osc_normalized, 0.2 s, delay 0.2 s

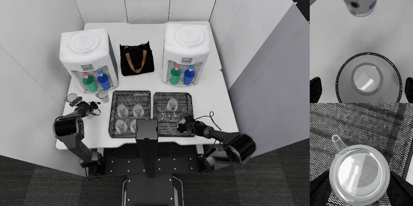R 213 -212 83, 42 9 -90, 24 -97 1, 60. L 321 421 76, 32 34 -88, 69 -72 -3, 99. Camera -162 -4 1091, 47 -2 -88, -3 -100 1

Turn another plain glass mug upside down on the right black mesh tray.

[0.004, 0.006, 0.002, 0.000, 0.000, 0.000, 0.02, 0.006, 0.001, -0.003, 0.000, 0.000, 0.000, -1.00]
